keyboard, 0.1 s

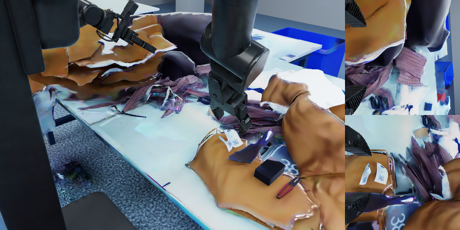R 175 483 775, 21 87 45, 71 18 -68, 72. L -96 443 1337, 69 59 43, 53 1 -85, 105. Camera 657, 0 51 86, 100 0 0

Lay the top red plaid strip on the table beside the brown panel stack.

R> a3 r8 s5
